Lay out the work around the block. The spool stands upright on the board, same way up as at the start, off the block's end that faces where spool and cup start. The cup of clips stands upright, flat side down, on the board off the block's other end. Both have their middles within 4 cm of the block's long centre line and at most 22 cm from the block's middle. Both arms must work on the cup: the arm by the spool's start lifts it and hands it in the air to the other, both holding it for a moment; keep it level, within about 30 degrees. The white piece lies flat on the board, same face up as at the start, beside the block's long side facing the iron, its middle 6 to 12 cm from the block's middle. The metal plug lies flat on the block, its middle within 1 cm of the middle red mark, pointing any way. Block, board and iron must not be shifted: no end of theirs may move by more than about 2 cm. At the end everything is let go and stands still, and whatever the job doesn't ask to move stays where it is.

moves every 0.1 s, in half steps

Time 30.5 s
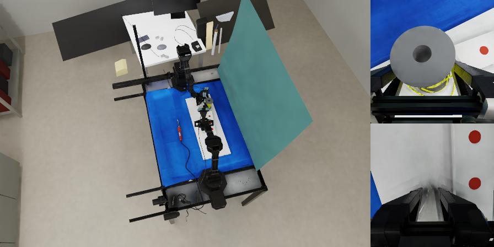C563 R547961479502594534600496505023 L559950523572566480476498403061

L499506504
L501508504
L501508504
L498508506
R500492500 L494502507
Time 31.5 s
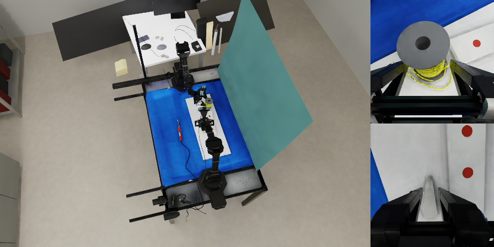C563 R547953475503594533600495504023 L552944523572566480474499404061

R447434421499484502500 L408450504507520506500
R427442395498470501500 L388454498511532511500
R413458372495448503500 L369458495516548517500
R408466360493432504500 L360460490516558519500
R407474354495420505506 L343458496515572523500
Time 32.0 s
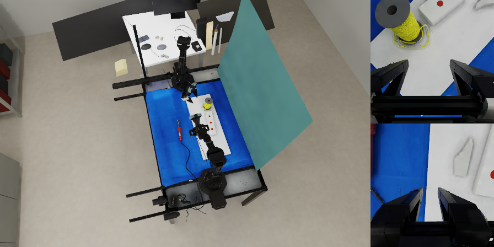C563 R532942451491595529592497538024 L526933523556575465442505419061

R409482348494416507506 L333458504516582523500
R413488348495412509506 L331456520516590523500
R418492347497410512500 L333458533515592523500
R422496346499410512505 L347466551513590520500
R427500345498410514500 L356474562514586516500
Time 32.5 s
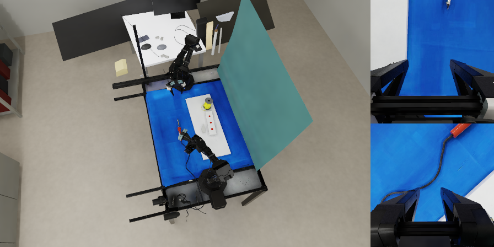C563 R515939418469594515545500589033 L491924531513585450403502478061

R435504351498412514500 L366482581516588509500
R443506360498416514500 L370492597518592503500
R448510359496416515505 L387500610519592499500
R451510356496412515505 L402504616518588497500
R455512355493410517505 L424506626519588493500
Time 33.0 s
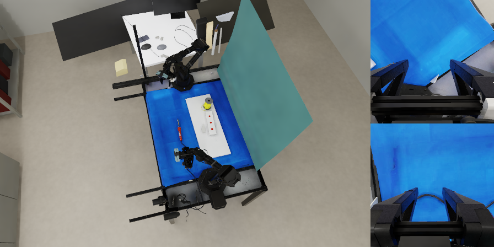C563 R503939389456589490476499597038 L466923554482592464412501547061

R457514353491410516500 L438508636517594490500
R461516354488412515505 L461506643517596490500
R466518354486410515500 L477506645516596488500
R472522353482410514505 L496506636514590487500
R474524354482410514500 L506504628512586487500
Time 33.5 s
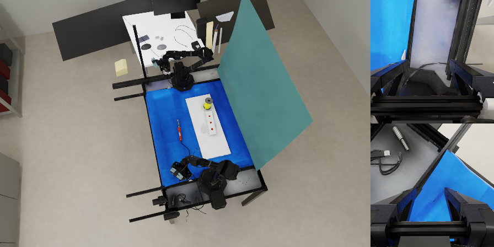C563 R495941359464582456418494557045 L461924585473596492467499594061

R473524356481414516500 L500496622509580490500
R473524358479420515500 L485490620508576494500
R478530378480438511500 L457486625504566499500
R483538396483454510500 L436484628501556504500
R486546422488476505500 L425488637502548509500
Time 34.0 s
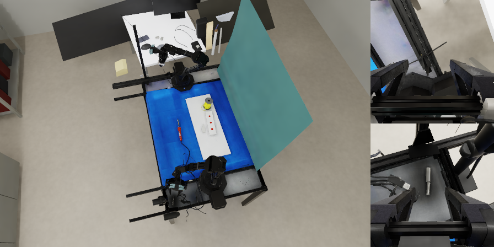C563 R490948333484573434401487510046 L456922612476597508521497598061

R490550439494490500500 L424492641501540513500
R493540459 L433502652503538513500
R497532472 L445508663503538513500
R503518482497500495500 L462516668505536512500
R505512489497500495500 L477520668508534510500
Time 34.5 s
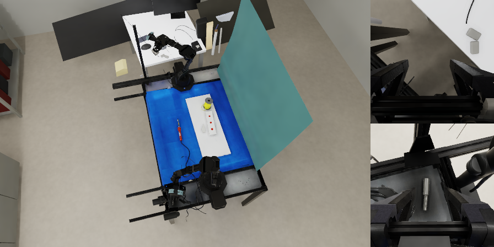C563 R488954327484572433401485507046 L445924644472594516549500587061

R507506489497500495500 L490520642506528508500
R507506491497498495500 L496518619506524508500
R507506491497498495500 L498512584507516506500
R507506491 L499508562505510504500
R507506491 L496502536505502504500
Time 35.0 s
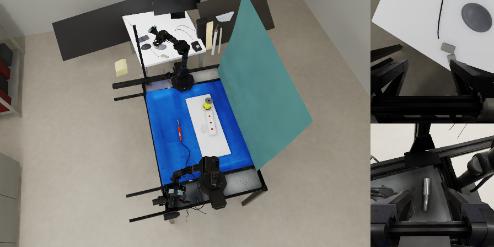C563 R488954327484572433401486507046 L446928663471593522562500578061

R507504491 L494498521
R507504489 L492498512
R507504491 L493496511
R507504491 L493496511
R507504491 L493496511
R507504491 L493496509
R507504491 L493496511
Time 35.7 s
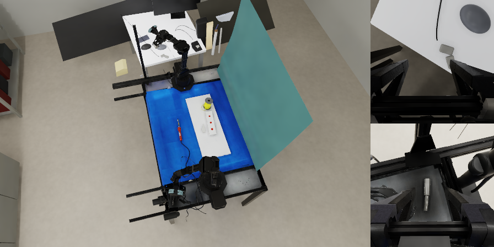C563 R489954327485572432401486507046 L446928665471593522563501578061

R504504493 L493496511
R502502494 L493496509
L493496511
L495496509
L495496509
L493496511
L493494511
L495496509
L495496509
L493496511
L493496509
L493496511
L493496511
L493496511
L495496509
L495496509
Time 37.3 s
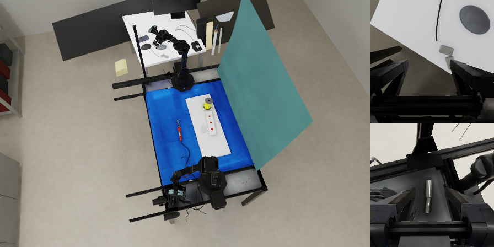C563 R489955326486572432401488507046 L446928665471593523562501578061

L496498507
L495498505
R502506499500502500500 L493502517502492494500
R502510501500506500500 L488504528503484490500
R508522502500508500487 L483518555503462476500
R513532504501510498487 L478532579501444465500
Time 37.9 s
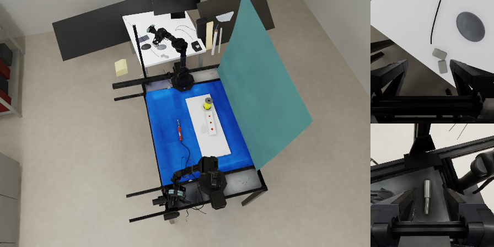C563 R489956326484571432401486509041 L444929669475595521554496584061

R514538502501510498488 L478550594498432456500
R511540499499510496494 L481558599494428455500
R510538494499506496500 L488570596492428454500
R508534494 L492574591489432458500
R510528494 L495574578489444464500
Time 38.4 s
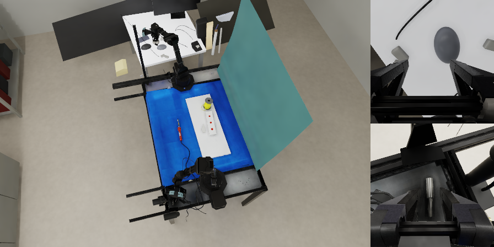C563 R489963325481571432402487514029 L441944690501600507498493600061

R509524496 L499574564489454472500
R509518498 L497566547494470484500
R508514500 L499556535498484491500
R508508500 L499534525501494496500
R508506500 L499518518
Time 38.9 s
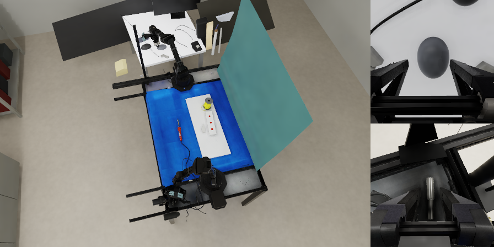C563 R489966324481571432402487515029 L440960699513599502477501597061

R508504500501500498470 L498502514
R510504501501500498470 L499494510
R510504501501500498484 L498490508
R510504501501500498491 L498488506
R510504501501500498491 L498488506
R510504501501500498491 L500488506
R510504501 L500488506
R510504503 L500488506
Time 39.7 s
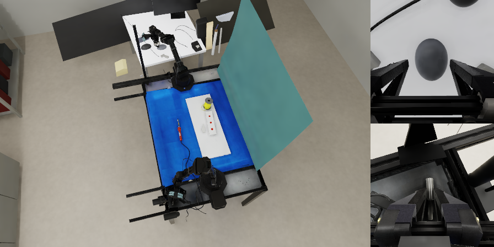C563 R488966324480571432402487515010 L440962699514599502476501597061

R512504501 L500490506
R510504501 L500488506
R510498501 L498488506
R510490503 L498488506
R511468505 L498490506
R509448507 L498488506
R508432515 L499490504
R509426521 L497490503
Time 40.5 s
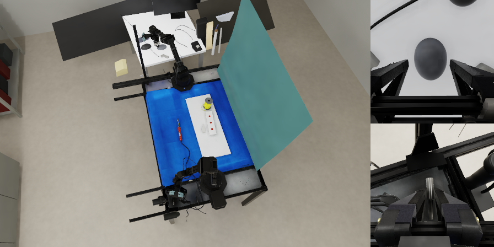C563 R491957325482571432402489514010 L440962700514599502476501597061

R506438524 L497490503
R502450521 L499490504
R500472516 L499490504
R497484512 L499492502
R495494509 L499490502
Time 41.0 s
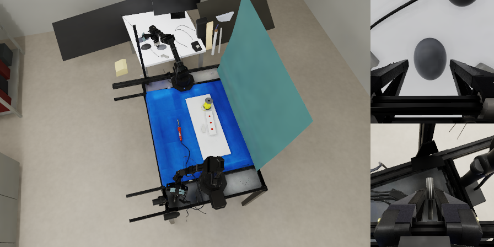C563 R492950327483571432402489513010 L440962700514599503476501597061

R494494507 L499490502
R496496507 L499492502
R496496507 L499492502
R496496507 L498490501
R496496507 L498492501
R496496507 L498492501
R496498505 L499490502
L501492502
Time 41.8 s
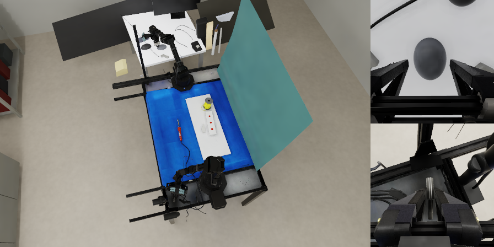C563 R491950328482571432402488514010 L440962700514599503476501597061

L498492501
L498492501
L498492501
L498492501
L498492501
L500492500
L498490501
L498492501
L498492501
L498492501
L499492502
L498492501
L500492500
L498492501
R500496516502508501491 L498500499
R501492534502516501491 L499508496
R506488570504536501491 L498522491
R515488595504550501491 L500538485
R523486629506570502491 L500544485
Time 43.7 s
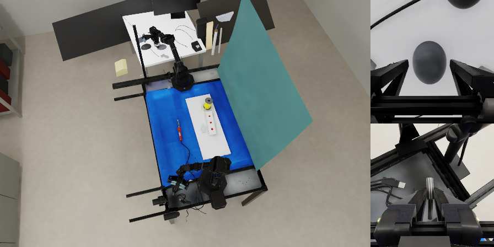C563 R491946341464572441409485538010 L440965700513599504476499597061

R531486650507584504491 L500546485
R537488653507586504491 L499552487
R540492648505584504491 L499554487
R545494647504584501491 L503546490
R549494653502586501491 L507538491
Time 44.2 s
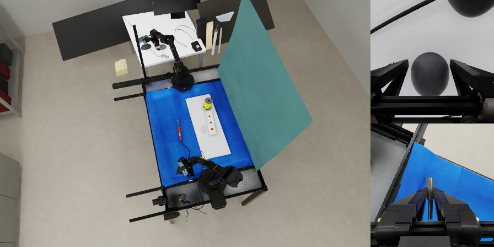C563 R497941376432571481452478585010 L441972700512599505475498597061

R557498655501584498491 L517524492
R561498656497582497491 L524514494
R562500650495574496491 L526508497
R559496647495566496491 L528506497
R563498646491562495491 L524506496
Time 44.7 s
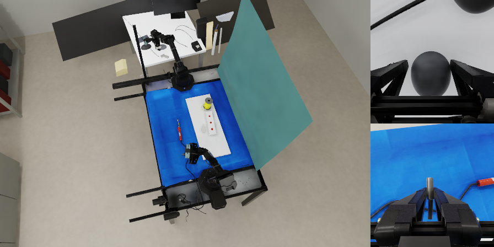C563 R509939406432571518504479598010 L442973700512599505475498597061

R571498650490562497491 L518502497
R578500654492558498491 L516504496498502499460
R582500653492556500491 L514504495498502499460
R583504643494550500491 L511504497498502499460
R583504637496546501491 L507502496498500499460
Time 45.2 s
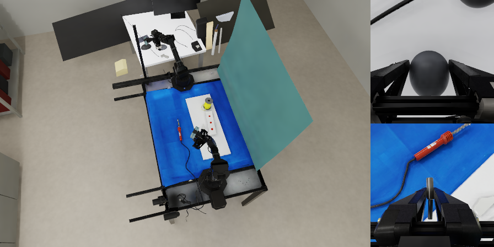C563 R525938439445573541546486587010 L443973700512599504476499597056

R589504637498544501491 L511502497499500498460
R594504640498544501491 L509504496
R602506640500544500491 L509496496
R607506637502542501491 L508490494
R598512618504536501491 L506474487
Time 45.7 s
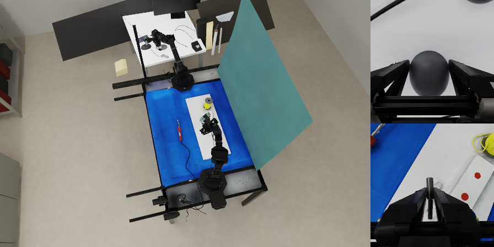C563 R548939472462573557575489565010 L444973699513599504476500597056

R588518601504532501491 L506454485
R567532574504522501491 L505434474
R549542555504516501491 L506424462
R527548530502508501491 L502436463
R517546515 L498452468
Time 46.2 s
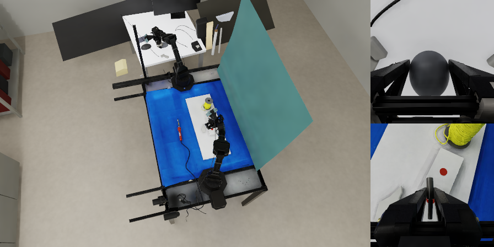C563 R560947485470572563584489553010 L447961695513599504476499597056

R508534508 L494476476
R505524504 L492490483
R502516499 L492494490
R502506499 L494494490
R501504496 L492494490
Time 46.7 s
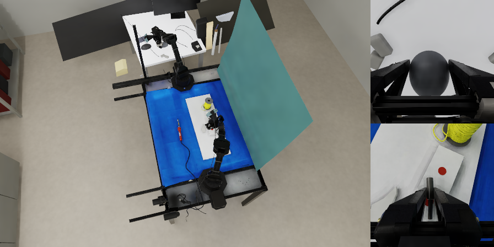C563 R560951486470571564584489552010 L447959694513599504476500597056

R501504496 L492496490
R501504496 L490494491
R501506496 L491496489
R501504496 L490496491
R501504496 L492496492
R501504496 L492496492
R501504496 L490496491
R501504496 L492496492
R501504496 L492498490
R499504496 L492496492
R499504498 L492496492
L492494492
L492496492
L492496492
L490496491
L492496492
L492496492
L492496492
L490496491
L492496492
L492496492
L492496492
R501506498 L493486481499502502490
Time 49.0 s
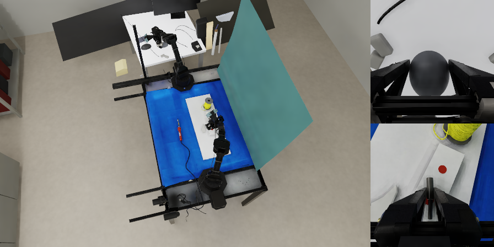C563 R561951485470571564584488553010 L447959694513599504476500597056

R504510495 L496476470
R502520492 L502456449500506500490
R502524492 L505442431500506500490
R503524497 L513420400500510500490
R502522499 L521404377500512500490
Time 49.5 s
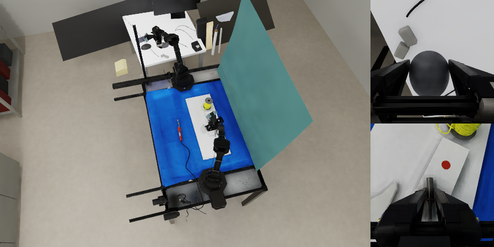C563 R560955484470571564584488553010 L450947681513599503483499599056

R502518499 L533394364500514500490
R503520497 L539394359498514499490
R501512496 L540400355498516499490
R502504494 L540408353496516499490
R502506494496500499514 L533426349496516499490
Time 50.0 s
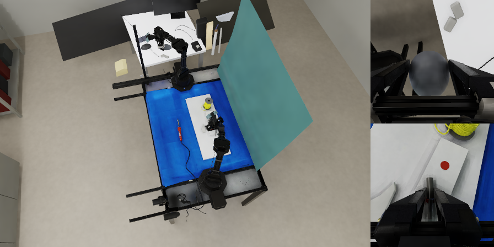C563 R561956485470570565584488552011 L459922652512599503497498600056

R502506494497498497511 L526444352495518496490
R501506496497498497508 L523460342495522496490
R499506496 L525470335495522496490
R499506498 L524480337495522496490
R497506497 L523490340495524495490
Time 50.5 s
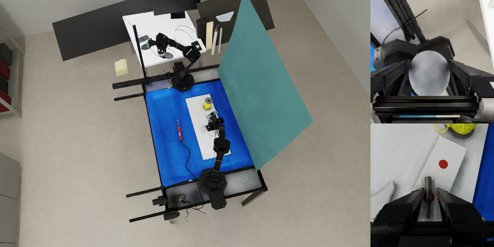C563 R561956485471571564584488552019 L464911617510600500517498598056

R497500495 L516498353495524495490
R500492494 L507504361495522495490
R499480489 L498510373494520492490
R500466485 L492514378494518492490
R490454468501496502506 L489522375496518493490
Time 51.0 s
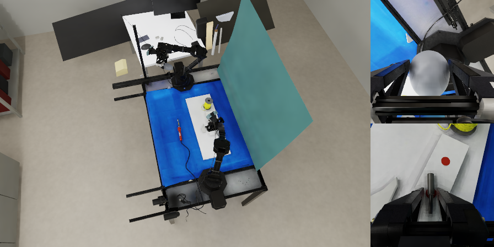C563 R561954482470573562584489553020 L464910588508600495538501593056

R483444456503494505506 L487530366498520491490
R472450436502490509514 L492542355500518492490
R462454425502488509511 L496552348500518492490
R455460415501486511517 L510558345500516492490
R450458410501484513513 L520560346502516492490
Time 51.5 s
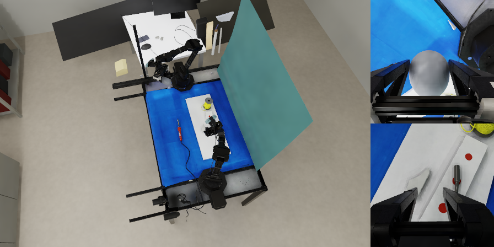C563 R554945467461570559580494560042 L463916556508599491554504584056

R447462413501486513517 L536560348502516492490
R450466418501486511512 L546558347504516493490
R446474440502488509511 L552552350504512495490
R441480457500490506506 L553546353503510497490
R438490483499494504500 L555542362503508497490
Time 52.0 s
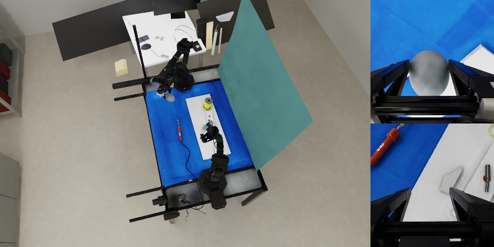C563 R545940453452567557576498566060 L472925527510599489564502576056

R444494501 L556540366502506499490
R457498507 L561538376502504499490
R469498508 L565536383504504499490
R481498507 L576536388504504499490
R490498508 L586536391504504499490
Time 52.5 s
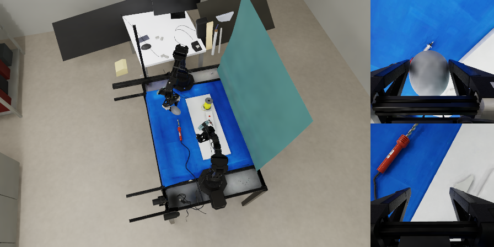C563 R537939453452567556575499566060 L486931498510599488570501572056

R494498507 L600536395502504499490
R494498507 L606536401502504501490
R493498509 L611536412504504501490
R495500505 L614532419504504501490
R495498503 L600530436502502501490
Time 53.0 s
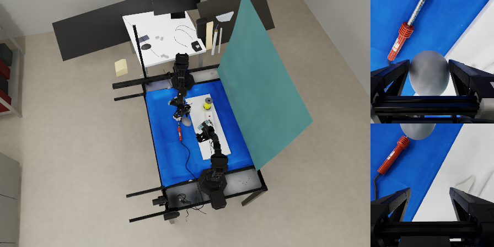C563 R536939454451567556575499567060 L508936478510599488574500568056

L586526453502502501490
L560522469
L543518479
R498498501 L525516490
L516512496
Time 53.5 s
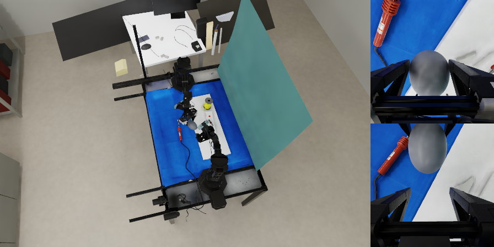C563 R536939454451567556575499567060 L518938472510599488574501567056

L510512501
L510512501
L510512503
L510510501
L510510501
L510512501
L510512501
L510512501
L510510501
L508508502
L506504502
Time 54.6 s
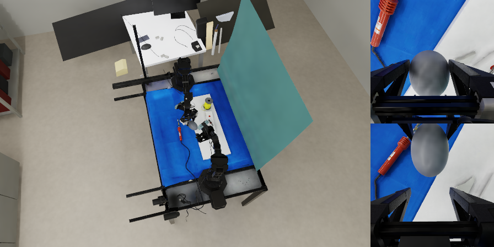C563 R536939454451567555575499567060 L519939472510599489574500567056

hold
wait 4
R496500507
R493500511
R482500520500498500500
R476500529
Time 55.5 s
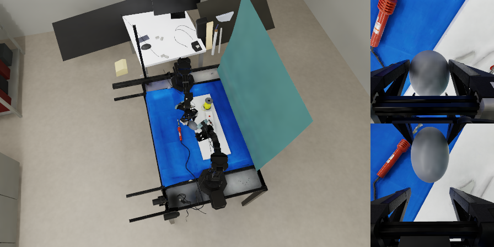C563 R535939456451567555574499567060 L519939472510599489574500567056

R473500530
R476498529
R479498525
R482498522
R487498517
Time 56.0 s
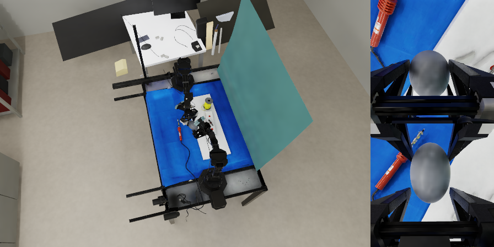C563 R529939462450567555574500567060 L519939472510599489574500567056

R490496514
R496498507
R499498504
R502498501500500500460
R500496500502500501460
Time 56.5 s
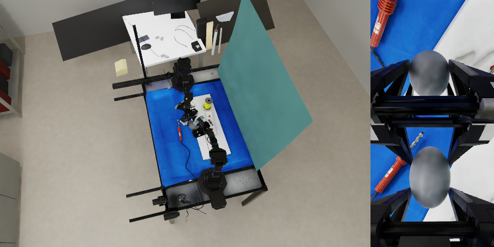C563 R528940463450567555574499567057 L519939472510599489574500567056

R501496502502500501460
R502498501499500502460
R502496501499500502460
hold
R502496501
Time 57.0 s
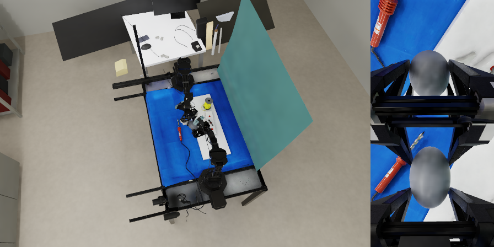C563 R528940463450567554574500568057 L519939472510599489574500567056

hold
R502496501
R502496501
R502496501
R502496501
R502496501
R503496503
R501496502
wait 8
L498500499500502500514
L498500499500502500506
